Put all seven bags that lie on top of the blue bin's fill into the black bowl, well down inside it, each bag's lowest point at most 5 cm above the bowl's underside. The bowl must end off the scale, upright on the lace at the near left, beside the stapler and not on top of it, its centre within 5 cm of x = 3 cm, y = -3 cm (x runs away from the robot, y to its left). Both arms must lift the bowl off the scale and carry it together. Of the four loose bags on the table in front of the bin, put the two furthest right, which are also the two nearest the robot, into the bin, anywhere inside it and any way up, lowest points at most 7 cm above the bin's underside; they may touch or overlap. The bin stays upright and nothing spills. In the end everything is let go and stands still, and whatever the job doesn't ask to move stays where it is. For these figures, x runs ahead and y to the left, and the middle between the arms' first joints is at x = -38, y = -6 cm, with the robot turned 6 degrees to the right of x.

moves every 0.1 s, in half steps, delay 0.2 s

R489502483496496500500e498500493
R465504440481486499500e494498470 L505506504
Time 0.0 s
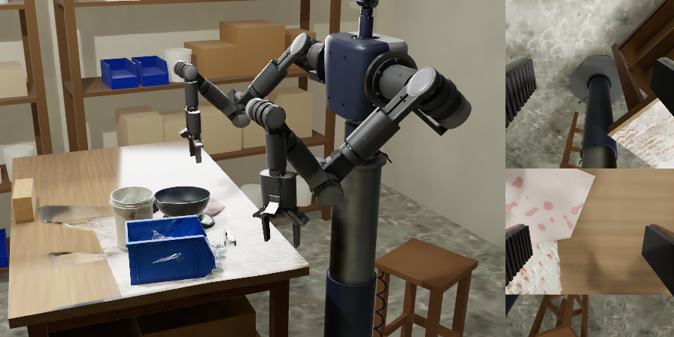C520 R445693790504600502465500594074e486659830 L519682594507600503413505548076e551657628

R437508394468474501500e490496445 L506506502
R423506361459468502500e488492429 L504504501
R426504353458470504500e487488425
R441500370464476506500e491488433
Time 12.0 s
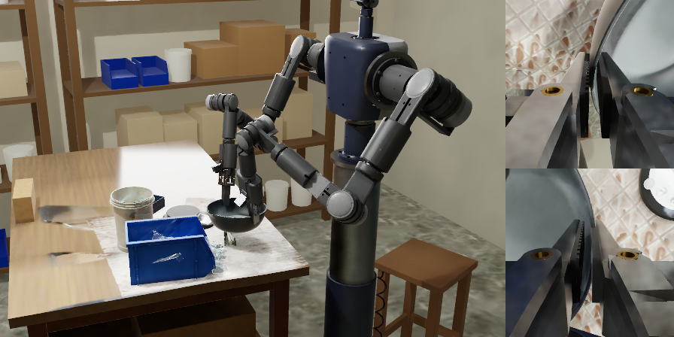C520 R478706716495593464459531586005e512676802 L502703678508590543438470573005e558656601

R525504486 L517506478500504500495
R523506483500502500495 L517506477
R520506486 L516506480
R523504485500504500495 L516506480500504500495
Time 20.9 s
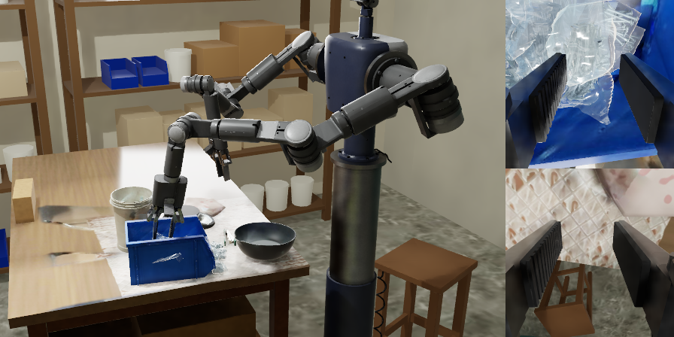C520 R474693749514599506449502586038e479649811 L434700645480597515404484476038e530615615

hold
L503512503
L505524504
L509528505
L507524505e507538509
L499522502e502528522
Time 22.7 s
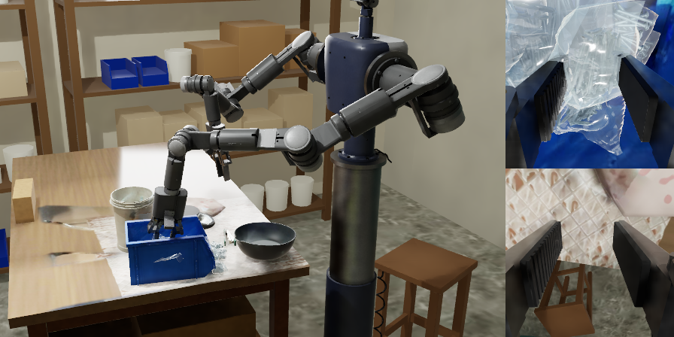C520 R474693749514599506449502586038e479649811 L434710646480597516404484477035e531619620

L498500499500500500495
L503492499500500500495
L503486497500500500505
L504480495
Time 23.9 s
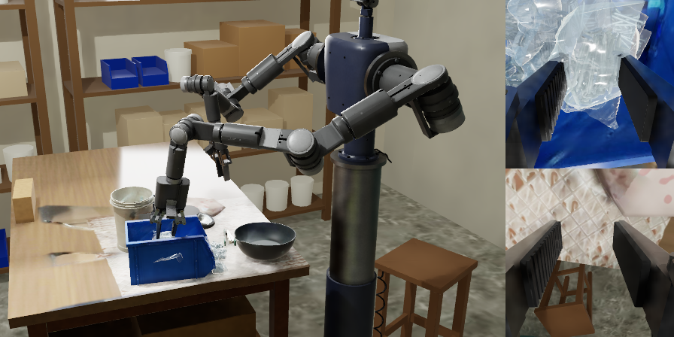C520 R474693749514599506449502586038e479649811 L436701644481597515404485477035e532620615

hold
hold
hold
L506500507e501504498
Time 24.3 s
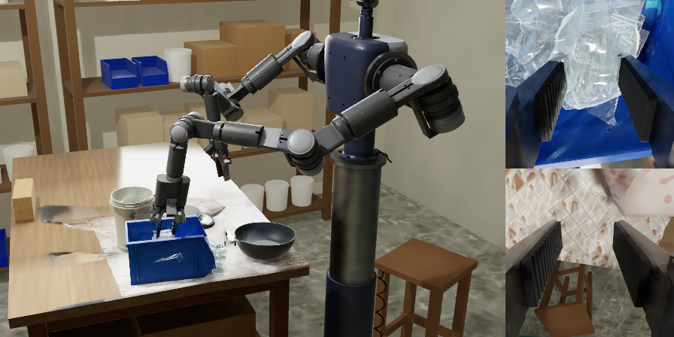C520 R474693749514599506449502586038e479649811 L436700644481597515404485477035e532621614

L528502523500502496500e506512496
L559508543498506489500e508522496
L589512560495510485500e511532493
L617516571494512483500e517540489
L639520568491516479500e519544490
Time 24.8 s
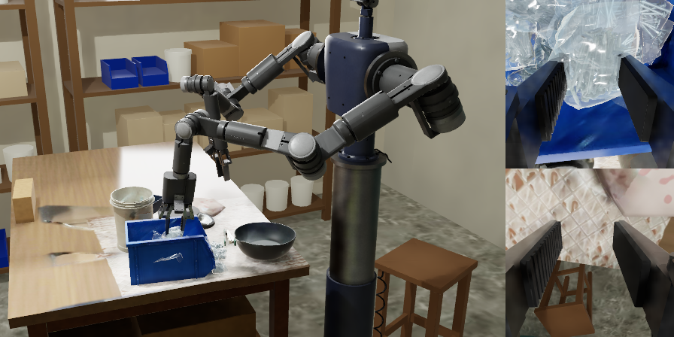C520 R474693749514599506449502586038e479649811 L445700651486598515403490479035e533623613

L655522559489518477500e521546491
L660518551489516479500e523546489
L655514536487516483500e523544489
L637510523488516485500e522538491
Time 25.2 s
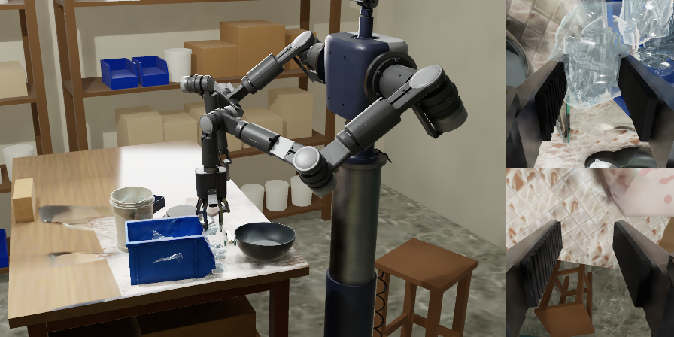C520 R474693749514599506449502586038e479649811 L475703664503600508401504489035e537632611

L607506512492514488500e517530494
L563504504496508494500e512518496
L525502503e505508498
L506502500
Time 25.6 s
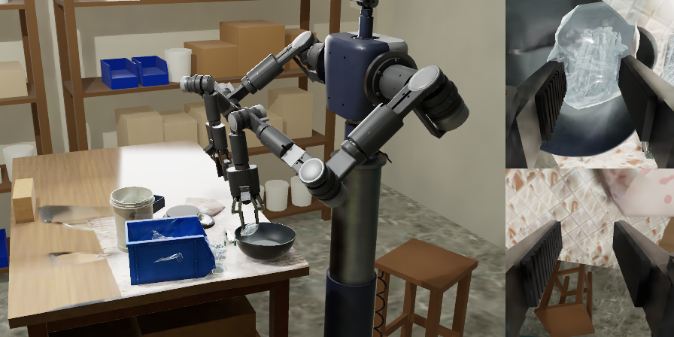C520 R474693749514599506449502586038e479649811 L500705668513599500401513497035e541638610

hold
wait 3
L497508508
L496518516
L497522520e511538540
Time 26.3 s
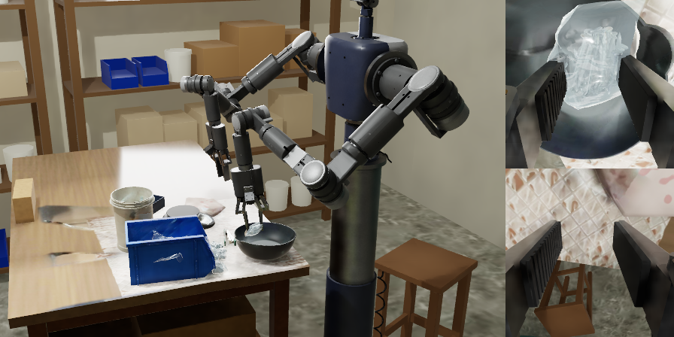C520 R474693749514599506449502586038e479649811 L502705668514599500401514498035e542640610

L497522520e514548548
L502524529
L500516517
L499514515e512530536
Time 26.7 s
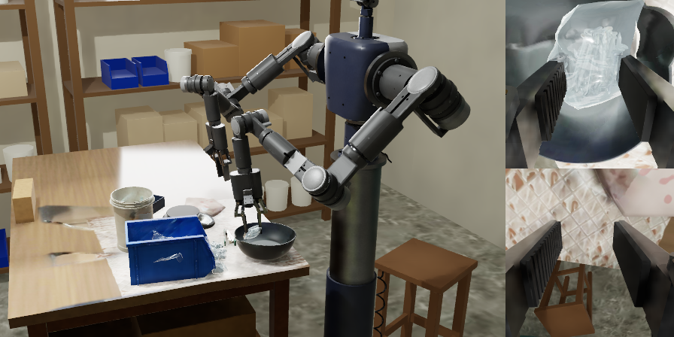C520 R474693749514599506449502586038e479649811 L501710671513599499401513498035e543646616

L496518516e517538547
L502524529
L499524525
L499522521e510520536
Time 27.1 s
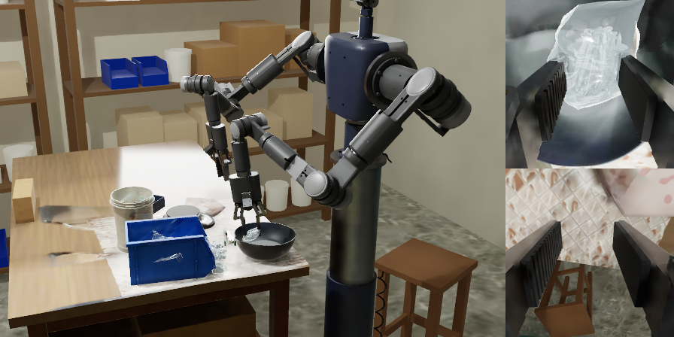C520 R474693749514599506449502586038e479649811 L500714675513599499401513498035e546651623

L500514513e511522534
L504518512
L500524504
L502530501
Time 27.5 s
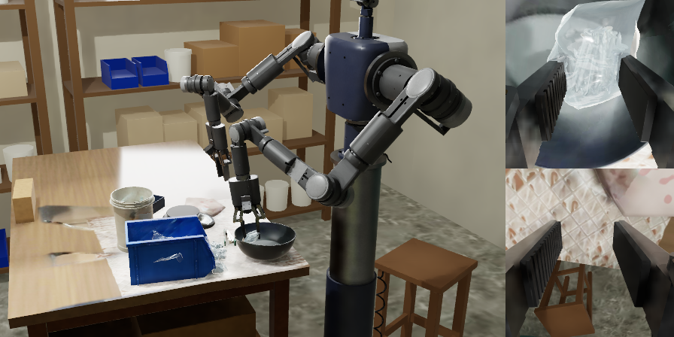C520 R474693749514599506449502586038e479649811 L499717678513599499401513498035e547654628

L502524501e512516515
L502516501e511516517
L502510505
L501504503500500500514
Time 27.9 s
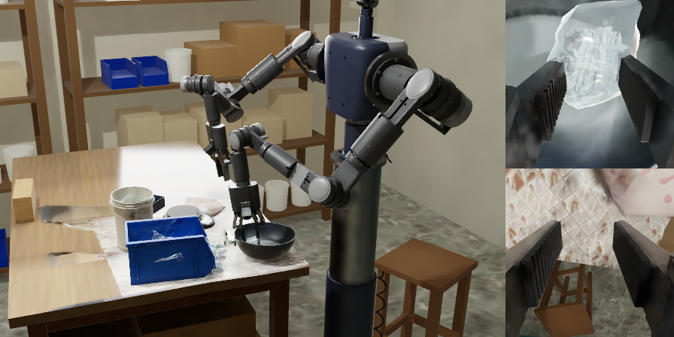C520 R474693749514599506449502586038e479649811 L499722677513599499401513498035e549657629

L500502500500500500514
L500500500500500500511
hold
hold
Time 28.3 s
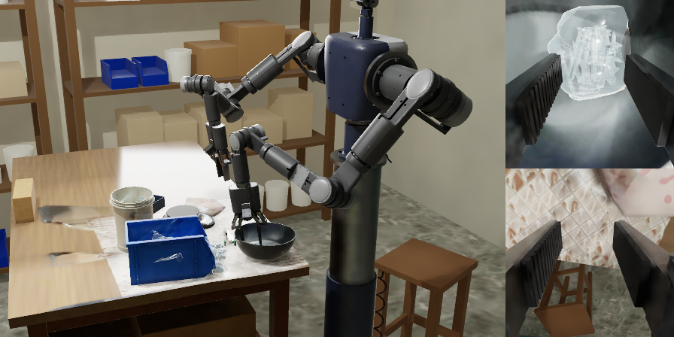C520 R474693749514599506449502586038e479649811 L499723678513599499401513498046e549658630

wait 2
L500488500
L500476500
L500472500
L497470501
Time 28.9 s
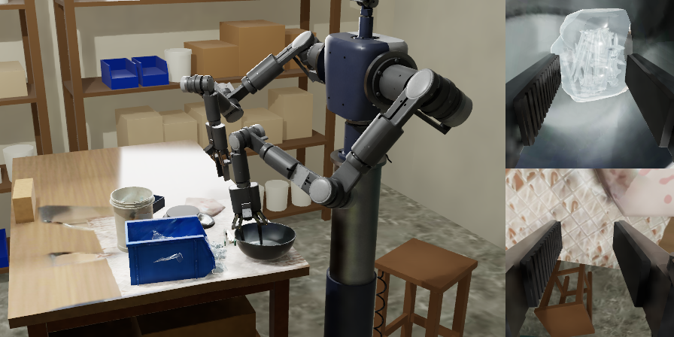C520 R474693749514599506449502586038e479649811 L500722677514599499401514498047e549657630

L497474501
L500478494
L502480484
L503480480
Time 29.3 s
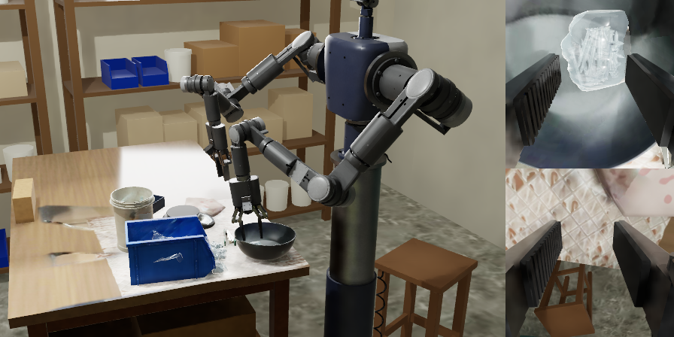C520 R474693749514599506449502586038e479649811 L500717677514599499401514498047e548656630

L504480478
L502486482
L502486482
L503482480
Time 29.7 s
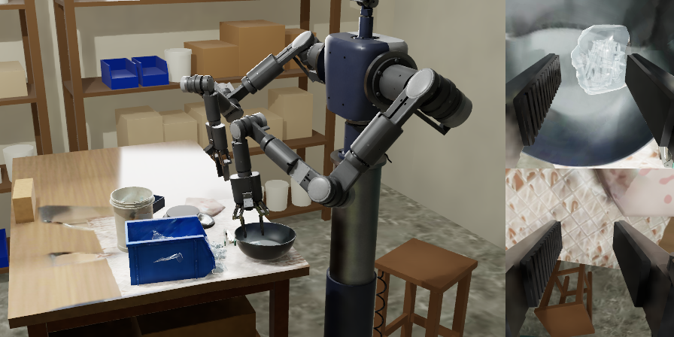C520 R474693749514599506449502586038e479649811 L501713674514599499401514498047e548656627

L503480480
L504480478
L502484484
L501494492
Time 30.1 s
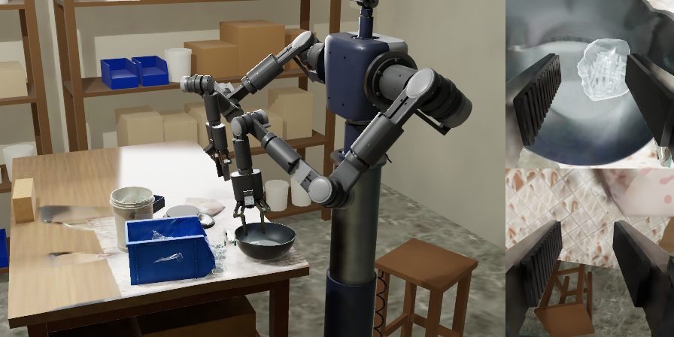C520 R474693749514599506449502586038e479649811 L502709670514599499401514498047e548655625

hold
hold
hold
L489500500e496494500
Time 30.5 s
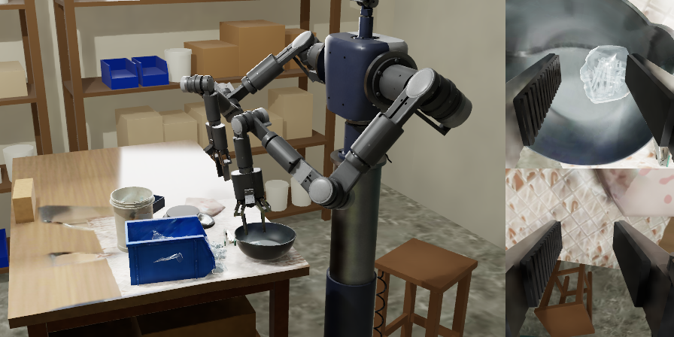C520 R474693749514599506449502586038e479649811 L502708668514599499401514498047e548655623

L463502501503498503500e487484501
L431502502504494506500e477470500
L402500500505490510500e467456503
L377496493507488515500e461444503
L361492485507488515500e458436504
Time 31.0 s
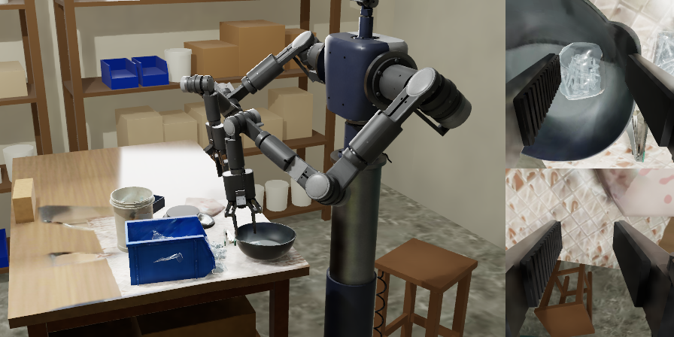C520 R474693749514599506449502586038e479649811 L492708669510599502401510495047e545650623

L352488473506486517500e457428507
L353480465505486521500e461428507
L365476456503488520500e466430507
L380474456503490520500e471434509
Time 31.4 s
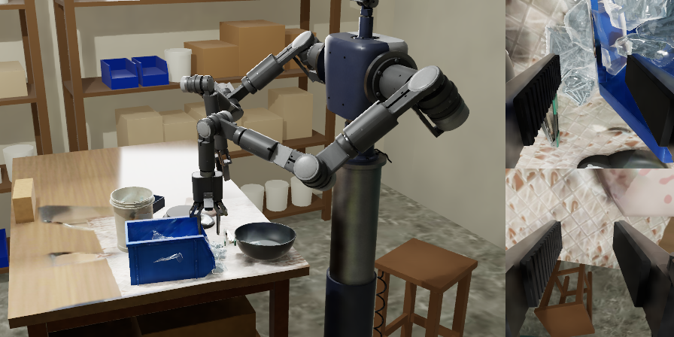C520 R474693749514599506449502586038e479649811 L463708666497600509401498487047e537638625

L401472457502490518500e476444506
L428478463500492513500e483454506
L459484478500496506500e489470507
L484492490e495488502
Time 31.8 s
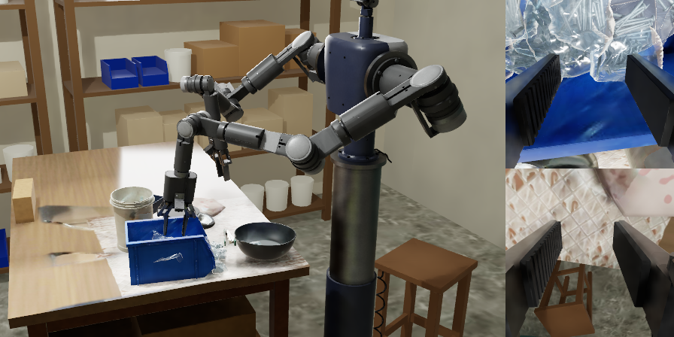C520 R474693749514599506449502586038e479649811 L439703657483598510403485480047e532626626

L496498499
hold
hold
hold
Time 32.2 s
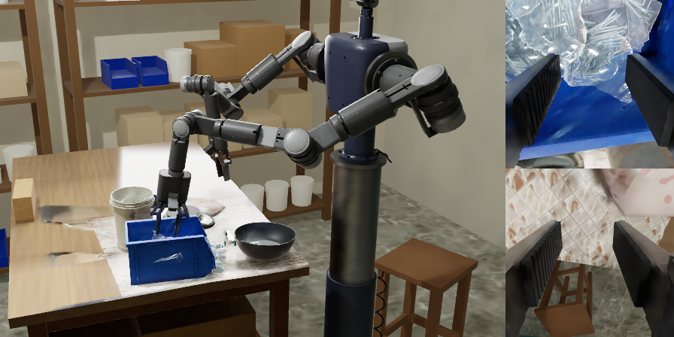C520 R474693749514599506449502586038e479649811 L436702655481598510404483478047e531623627

L495510507500498500495
L491518512500498500495
L493518512
L495522507
L497526503
L497528501e497490503
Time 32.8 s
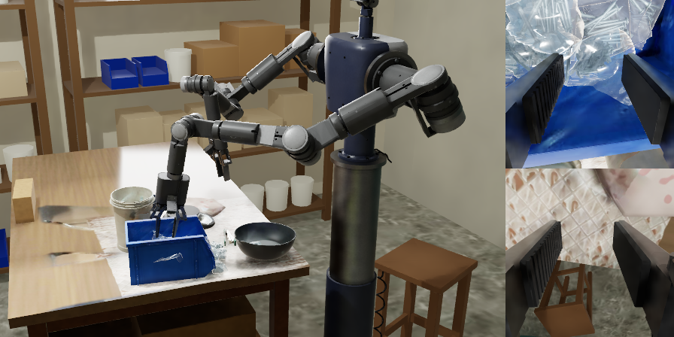C520 R474693749514599506449502586038e479649811 L434705656481598510404483478042e530621630

L498526499e495488502
L496518492
L499512497
L500504500500498500495
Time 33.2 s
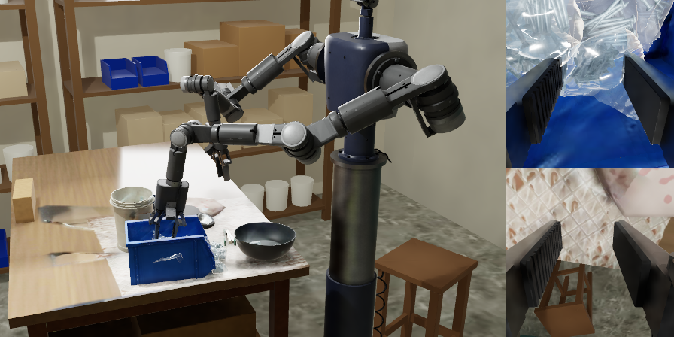C520 R474693749514599506449502586038e479649811 L433710657481598510404483478042e529620632

L500502500500498500495
L500502500500500500490
L500500500500500500490
L500500500500500500490
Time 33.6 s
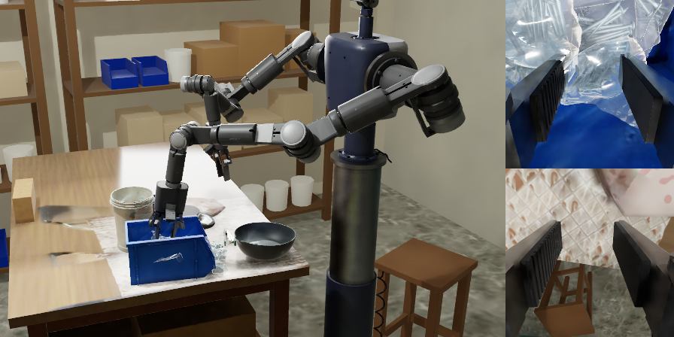C520 R474693749514599506449502586038e479649811 L433711656481598509404483477037e529619632

L500502500500500500490
L500500500500500500495
L500500500500500500495
L503492499500500500495
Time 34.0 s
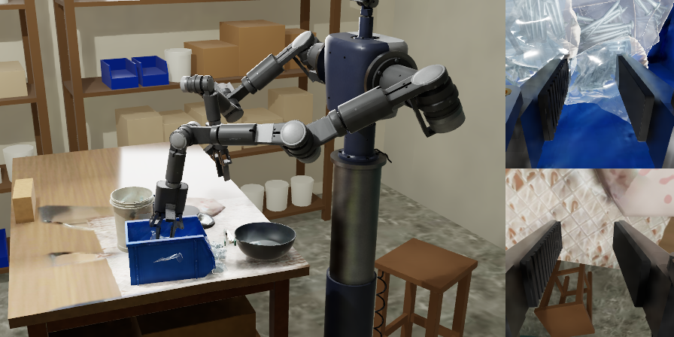C520 R474693749514599506449502586038e479649811 L433711656480598509404483477033e529619632

L503484499500500500505
L503478497
L504474495
L504478495
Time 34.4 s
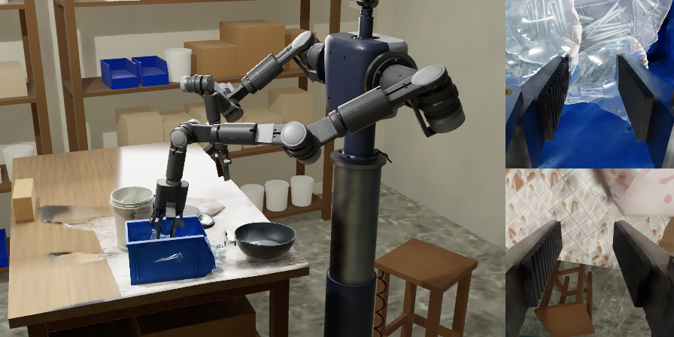C520 R474693749514599506449502586038e479649811 L433709656481598509404483477032e529620631

L505478491
L506478485
L506478483
L506478483
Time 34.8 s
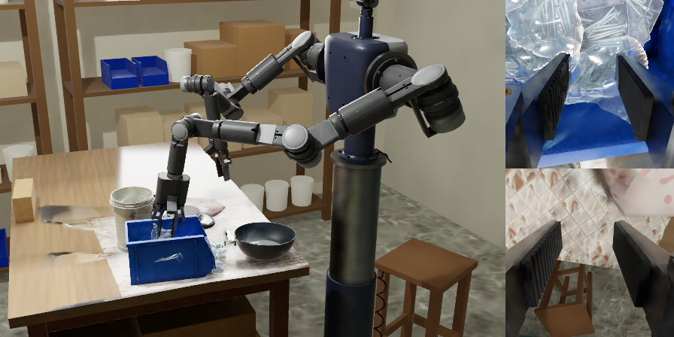C520 R474693749514599506449502586038e479649811 L434704655481598509404483477032e530621627

L505482487
L501492492
hold
L500500500500500500505
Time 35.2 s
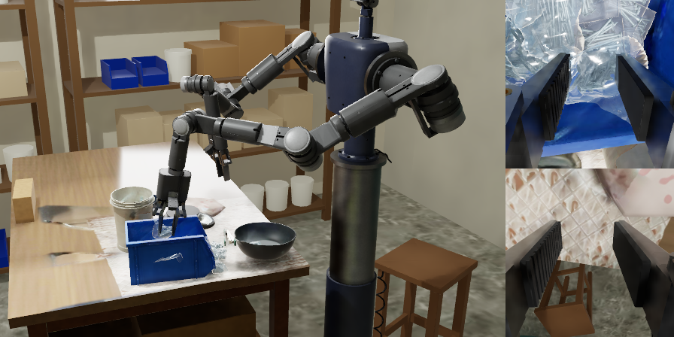C520 R474693749514599506449502586038e479649811 L436700652481598509404483477031e531621623

hold
L505500504e501502498
L519500511501502496500e505510493
L542504520501504492500e509520486
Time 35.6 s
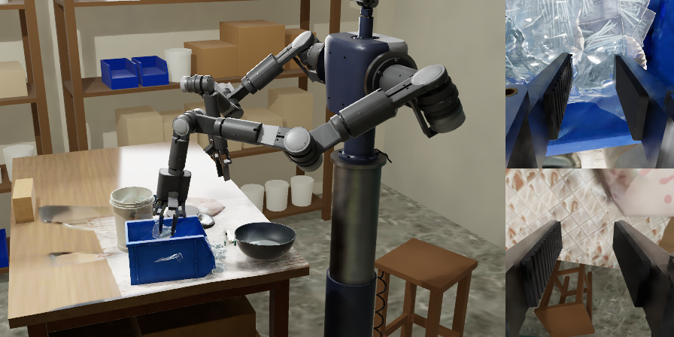C520 R474693749514599506449502586038e479649811 L436700652480598509404483477029e531622622

L562506529502504490500e514530480
L583508535500506489500e519540471
L604510536499508487500e524546469
L622514532497510484500e527548467
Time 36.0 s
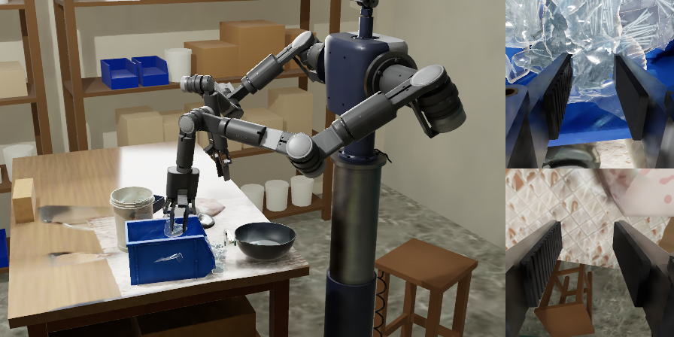C520 R474693749514599506449502586038e479649811 L446700657487599510403489479029e533626620

L636514529496512482500e531548469
L646514520494514483500e533548469
L647512512493514485500e534546470
L642510503493514485500e534542472
